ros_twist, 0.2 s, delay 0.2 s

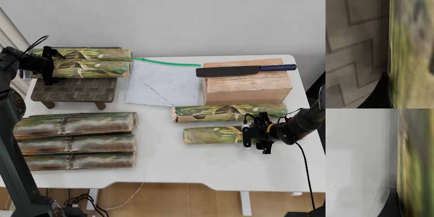R 340 -289 28, 35 13 -93, 93 4 36, 62. L 568 470 145, 51 -25 -82, 85 0 52, 75. Camera 0 1 855, 47 7 -88, 3 -100 -6

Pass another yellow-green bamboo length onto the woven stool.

right_twist: {linear: {x: 0.010, y: 0.019, z: 0.105}, angular: {x: -0.06, y: -0.03, z: -0.06}}
right_gripper: {position: 0.045}
left_twist: {linear: {x: -0.092, y: -0.074, z: 0.189}, angular: {x: -0.02, y: 0.01, z: -0.13}}
left_gripper: {position: 0.075}
